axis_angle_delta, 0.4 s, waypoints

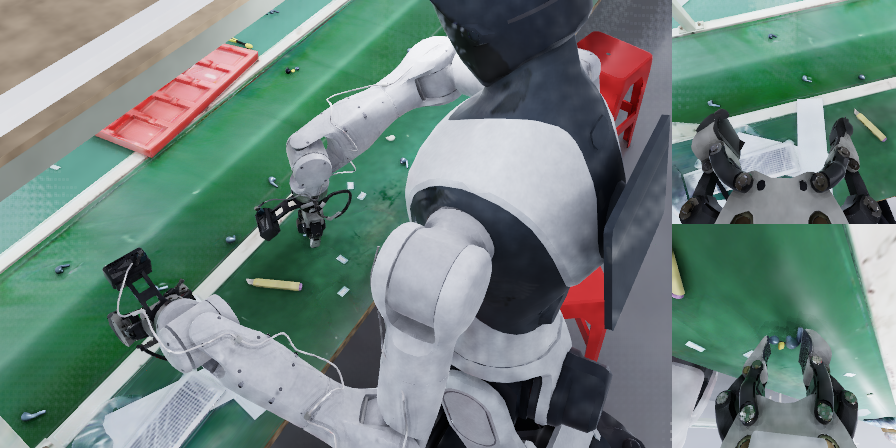R 399 -47 23, 0 1 -100, 76 -65 0, 40. L 463 358 192, 80 -19 -57, -24 -97 -1, 120. Camera -159 694 1102, 37 -56 -74, -83 -55 0

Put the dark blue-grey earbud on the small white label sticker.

right position: -0.1 0.1 -0.6; rotation: -0.45 0.63 0.63 0.3; gripper: 0.0
